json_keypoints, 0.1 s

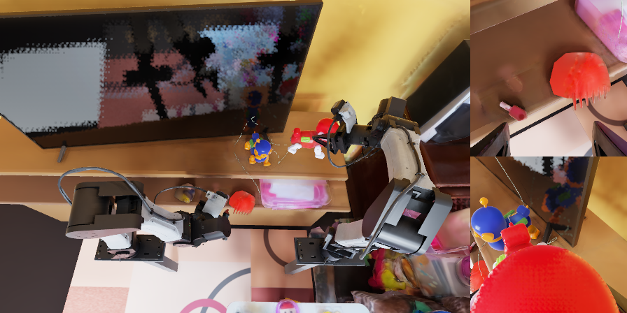R 319 -272 352, 45 72 -52, 83 -55 -5, 65. L 137 45 138, 66 -31 -69, -44 -90 -1, 60. Camera -128 -8 1015, 47 0 -88, 2 -100 1
{"right": {"points": [265.5, -359.0, 415.1, 284.0, -248.7, 354.3, 355.0, -295.6, 350.4]}, "left": {"points": [58.0, 81.7, 220.1, 119.8, 8.8, 137.2, 154.6, 80.8, 138.4]}}

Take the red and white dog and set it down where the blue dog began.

{"right": {"points": [294.3, -383.4, 394.9, 312.6, -271.9, 338.6, 380.1, -311.6, 336.4]}, "left": {"points": [53.7, 76.2, 200.0, 133.6, 18.6, 122.1, 152.1, 90.4, 123.2]}}
